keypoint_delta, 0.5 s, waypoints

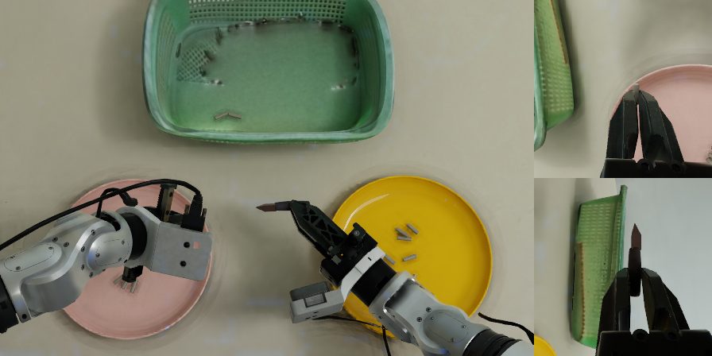R 35 827 221, -70 5 71, -1 -100 6, 11. L -90 851 209, 51 81 30, -21 46 -86, 4. Camera 927, 0 95 30, 100 0 0

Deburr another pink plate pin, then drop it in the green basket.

R500500500500489501500511499 L560494473502457581490453568
